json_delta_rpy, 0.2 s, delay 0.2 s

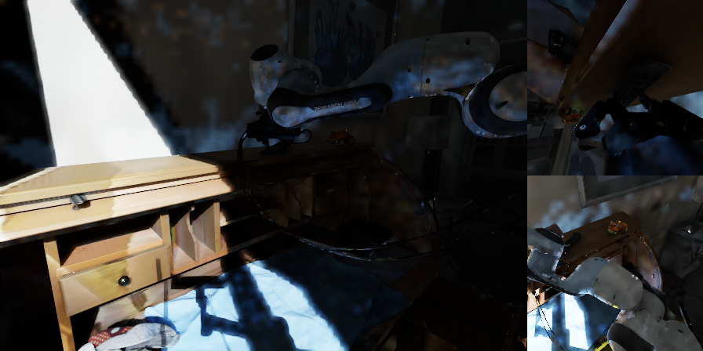R 818 66 628, 44 -54 -72, 77 64 0, 56. Camera 170 671 722, 75 -63 -22, -65 -76 -1

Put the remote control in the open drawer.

{"arm": {"position": {"x": -27.8, "y": -5.3, "z": 13.7}, "rotation": {"roll": 1.3, "pitch": 0.3, "yaw": -1.5}, "grip": 0.28}}
